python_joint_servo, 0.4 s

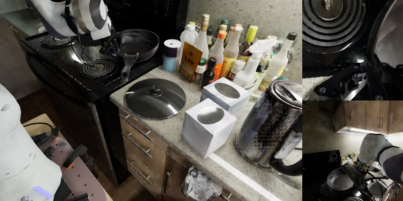R joints 14 4 10 -145 -25 170 130, 489 237 126, 34 9 -93, 92 14 35, 6. Camera 73 -393 534, 52 52 -68, 71 -71 0
arm.servo_j([0.236, 0.071, 0.179, -2.531, -0.441, 2.959, 2.263])
arm.gripper.move(0.006)

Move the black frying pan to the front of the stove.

arm.servo_j([0.233, 0.054, 0.183, -2.543, -0.438, 2.960, 2.260])
arm.gripper.move(0.000)
